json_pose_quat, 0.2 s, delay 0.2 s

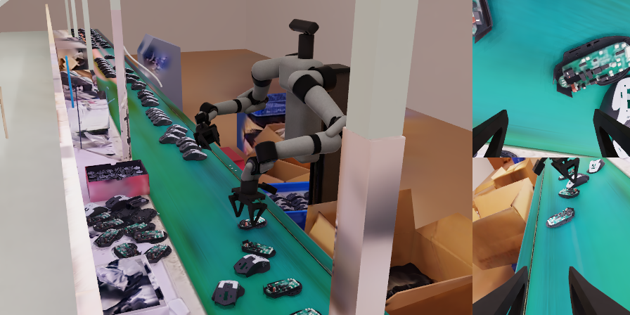R 344 -65 194, -11 96 -27, 94 1 -35, 37. L 384 395 97, 12 5 -99, -30 95 1, 77. Camera 916 1763 842, -32 -88 -34, -94 34 0
{"right": {"position": [0.344, -0.065, 0.194], "rotation": [0.516, -0.632, -0.486, -0.313], "gripper": 0.037}, "left": {"position": [0.384, 0.395, 0.097], "rotation": [0.062, -0.152, 0.986, 0.017], "gripper": 0.077}}

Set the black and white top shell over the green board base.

{"right": {"position": [0.343, -0.065, 0.194], "gripper": 0.038}, "left": {"position": [0.405, 0.438, 0.102], "rotation": [0.097, -0.158, 0.982, 0.020], "gripper": 0.090}}
